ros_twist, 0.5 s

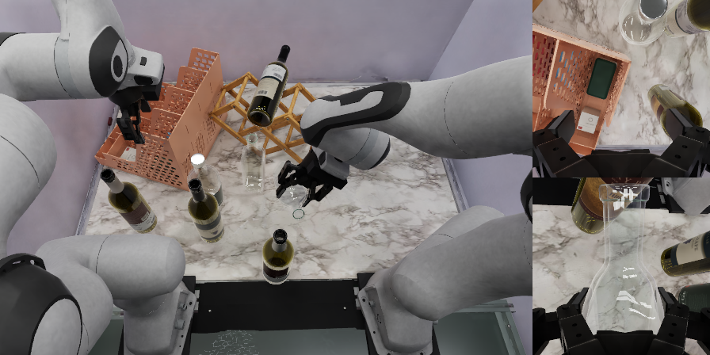R 225 -40 145, -32 50 -81, 22 87 45, 60. L 334 310 315, 1 0 -100, -100 0 -1, 85. Camera -165 40 935, 50 -2 -87, -2 -100 1

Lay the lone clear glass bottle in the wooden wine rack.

right_twist: {linear: {x: -0.006, y: -0.005, z: -0.038}, angular: {x: 0.06, y: -0.34, z: -0.29}}
right_gripper: {position: 0.020}
left_twist: {linear: {x: 0.000, y: 0.000, z: 0.000}, angular: {x: 0.00, y: 0.00, z: 0.00}}
left_gripper: {position: 0.085}
